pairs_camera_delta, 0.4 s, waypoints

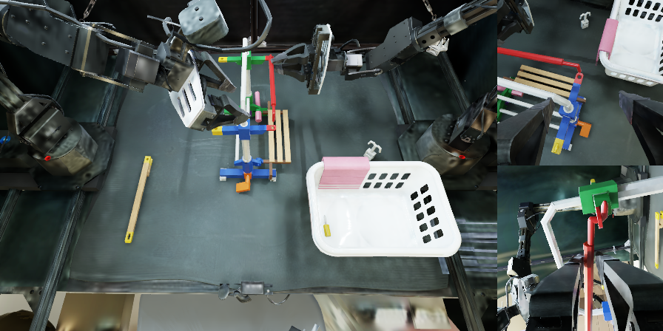R 58 -222 651, -100 0 1, 1 64 77, 9. L -20 -104 482, 75 10 66, 33 80 -49, 59. Camera 674, -2 -50 -87

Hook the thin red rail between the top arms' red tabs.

R: position x=+0 y=+1 z=+4 rotation rx=-0.1 ry=+0.3 rz=-0.1 grip=-9 | L: position x=+0 y=+0 z=+0 grip=+1
